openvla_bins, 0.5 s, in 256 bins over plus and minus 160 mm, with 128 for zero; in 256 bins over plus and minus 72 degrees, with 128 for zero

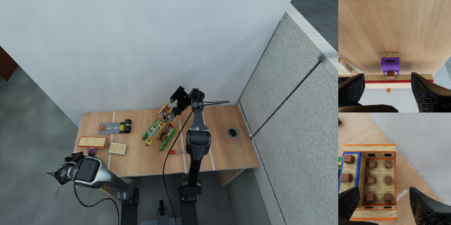R 46 -27 1076, -42 26 87, 56 -68 47, 71. L -462 238 1002, 3 -19 98, -100 -4 3, 66. Camera 1026, 0 -56 -83

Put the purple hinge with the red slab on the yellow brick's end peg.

117 132 154 129 128 127 64 126 121 158 128 128 128 173
